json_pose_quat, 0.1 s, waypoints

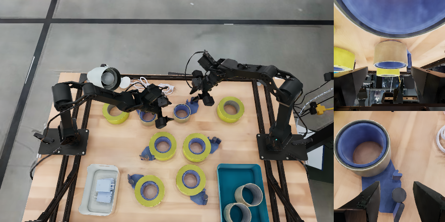R 217 -94 81, -18 55 -82, 96 29 -2, 35. L 138 14 73, 11 -74 -66, 99 15 0, 79. Camera -305 20 1040, 42 1 -91, 2 -100 0
{"right": {"position": [0.217, -0.094, 0.081], "rotation": [0.248, -0.568, -0.765, -0.174], "gripper": 0.035}, "left": {"position": [0.138, 0.014, 0.073], "rotation": [0.312, 0.592, 0.692, -0.270], "gripper": 0.079}}

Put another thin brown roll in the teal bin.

{"right": {"position": [0.221, -0.095, 0.076], "rotation": [0.249, -0.564, -0.768, -0.173], "gripper": 0.036}, "left": {"position": [0.141, 0.012, 0.068], "rotation": [0.316, 0.591, 0.690, -0.273], "gripper": 0.080}}
